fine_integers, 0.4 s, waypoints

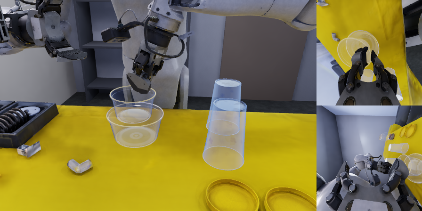R 336 -83 269, 37 92 10, 7 8 -99, 120. L 244 18 117, 3 -34 -94, -93 33 -15, 8. Camera 791 125 312, -91 -10 -40, -11 99 0
33590,-8274,26931,-14574,2547,-3372,11997,24403,1847,11706,16653,-24220,4544,775

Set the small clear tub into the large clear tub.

33585,-8265,26948,-14551,2539,-3370,12060,24360,1930,8393,16611,-24357,4496,0
